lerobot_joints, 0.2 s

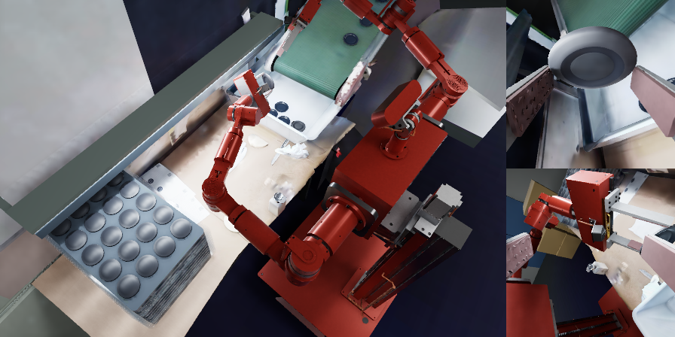R joints 10 71 22 -28 133 97 -11, 514 -161 452, -7 87 -48, 53 -38 -76, 94. L joints -2 92 -4 -64 -102 28 64, 548 -114 303, 29 -87 -39, -70 9 -71, 66. Camera -89 661 1281, 36 -40 -85, -74 -67 0
{"right_j1.pos": 9.6, "right_j2.pos": 70.5, "right_j3.pos": 22.0, "right_j4.pos": -28.4, "right_j5.pos": 133.3, "right_j6.pos": 96.7, "right_j7.pos": -10.7, "right_grip.pos": 99, "left_j1.pos": -2.1, "left_j2.pos": 91.9, "left_j3.pos": -3.6, "left_j4.pos": -63.9, "left_j5.pos": -102.3, "left_j6.pos": 27.8, "left_j7.pos": 63.7, "left_grip.pos": 70}

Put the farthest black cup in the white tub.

{"right_j1.pos": 9.4, "right_j2.pos": 70.8, "right_j3.pos": 21.5, "right_j4.pos": -28.6, "right_j5.pos": 132.9, "right_j6.pos": 97.1, "right_j7.pos": -10.1, "right_grip.pos": 100, "left_j1.pos": -1.5, "left_j2.pos": 91.9, "left_j3.pos": -9.7, "left_j4.pos": -64.6, "left_j5.pos": -105.5, "left_j6.pos": 26.9, "left_j7.pos": 54.6, "left_grip.pos": 58}
